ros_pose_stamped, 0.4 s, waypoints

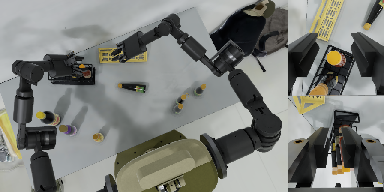R 583 -9 177, 16 66 -73, -98 22 -2, 15. L 581 143 245, 8 -56 -82, -100 0 -10, 42. Camera 121 34 1503, 17 -7 -98, -39 -92 0
right_pose: {position: {x: 0.5829, y: -0.0090, z: 0.1771}, orientation: {x: -0.585, y: 0.724, z: 0.220, w: 0.291}}
right_gripper: {position: 0.0152}
left_pose: {position: {x: 0.5810, y: 0.1433, z: 0.2449}, orientation: {x: 0.664, y: -0.686, z: 0.240, w: 0.175}}
left_gripper: {position: 0.0422}

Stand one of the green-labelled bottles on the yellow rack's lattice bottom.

right_pose: {position: {x: 0.5816, y: -0.0148, z: 0.1663}, orientation: {x: -0.586, y: 0.728, z: 0.216, w: 0.283}}
right_gripper: {position: 0.0167}
left_pose: {position: {x: 0.5739, y: 0.1332, z: 0.2275}, orientation: {x: 0.656, y: -0.700, z: 0.225, w: 0.170}}
left_gripper: {position: 0.0435}
